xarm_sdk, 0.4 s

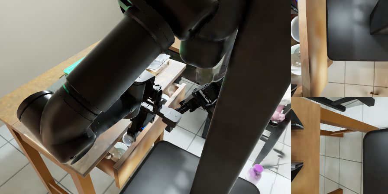R 126 -190 -143, 66 -1 -75, 1 100 0, 57. L 134 143 -6, 6 8 -100, 1 100 8, 107. Camera -166 576 642, 41 -63 -66, -84 -54 0
right.set_servo_cartesian([126.4, -190.1, -143.1, -179.9, 41.2, 179.4])
right.set_gripper_position(455)
left.set_servo_cartesian([134.4, 142.9, -5.5, 175.5, 3.5, 179.2])
left.set_gripper_position(850)

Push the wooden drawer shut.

right.set_servo_cartesian([190.8, -192.1, -140.5, -180.0, 42.1, 179.0])
right.set_gripper_position(453)
left.set_servo_cartesian([134.6, 143.0, -5.3, 175.5, 3.5, 179.2])
left.set_gripper_position(846)
